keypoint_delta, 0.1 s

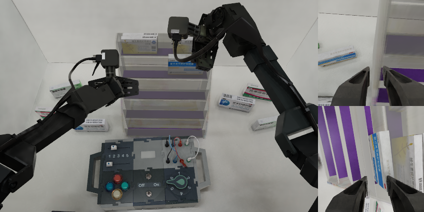R 104 534 476, -24 93 28, 14 -26 96, 27. L -137 651 454, 1 74 68, 100 0 -1, 17. Camera 862, 0 87 50, 100 0 0

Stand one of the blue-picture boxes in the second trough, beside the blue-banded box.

R501500487495495519505496507 L500475481535499503468500502
